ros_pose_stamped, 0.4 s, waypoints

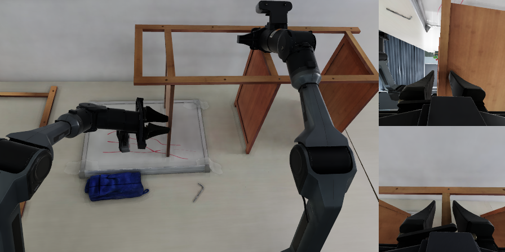R 567 -281 348, 83 3 -56, 3 -100 -1, 38. L 393 -16 172, 7 -96 -26, 100 8 0, 34. Camera -122 1 860, 59 -10 -80, -6 -99 8
right_pose: {position: {x: 0.5672, y: -0.2808, z: 0.3475}, orientation: {x: -0.883, y: -0.012, z: -0.469, w: 0.010}}
right_gripper: {position: 0.0377}
left_pose: {position: {x: 0.3929, y: -0.0165, z: 0.1722}, orientation: {x: 0.540, y: 0.581, z: -0.413, w: 0.448}}
left_gripper: {position: 0.0342}

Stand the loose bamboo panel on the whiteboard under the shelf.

right_pose: {position: {x: 0.5584, y: -0.2813, z: 0.3688}, orientation: {x: -0.878, y: -0.012, z: -0.479, w: 0.010}}
right_gripper: {position: 0.0384}
left_pose: {position: {x: 0.3910, y: 0.0072, z: 0.1758}, orientation: {x: 0.539, y: 0.587, z: -0.407, w: 0.446}}
left_gripper: {position: 0.0340}
